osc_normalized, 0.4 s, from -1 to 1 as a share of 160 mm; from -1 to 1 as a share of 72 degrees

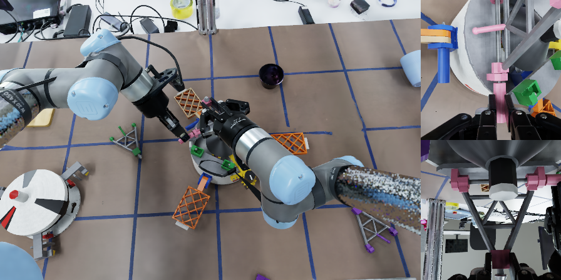R 538 5 224, 80 47 -38, -50 86 1, 22. L 500 81 134, -30 -46 -84, -75 -44 50, 13. Camera 171 -8 803, 42 2 -91, -4 -100 -4

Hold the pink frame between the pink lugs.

[0.000, 0.000, 0.000, 0.000, 0.000, 0.000, 0.99, 0.000, 0.000, 0.000, 0.000, 0.000, 0.000, 1.00]
